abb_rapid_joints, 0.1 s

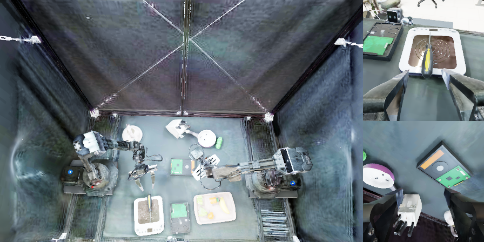R joints 5 -3 24 -29 60 67, 53 -95 157, 40 22 -89, -64 76 -10, 65. L joints 30 12 48 113 -77 -31, -62 181 98, -89 -25 -39, -27 96 1, 46. Camera -234 23 1242, 45 -1 -89, 1 -100 2
T_ROB_R: MoveAbsJ [5.2,-2.8,23.6,-29.0,59.9,67.4], vmax, fine, tool0;
T_ROB_R: g_MoveTo 64.8;
T_ROB_L: MoveAbsJ [30.1,11.5,48.5,112.9,-77.2,-30.5], vmax, fine, tool0;
T_ROB_L: g_MoveTo 45.7;

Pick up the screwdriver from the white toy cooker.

T_ROB_L: MoveAbsJ [29.5,14.0,45.9,114.6,-79.5,-29.7], vmax, fine, tool0;
T_ROB_L: g_MoveTo 45.4;
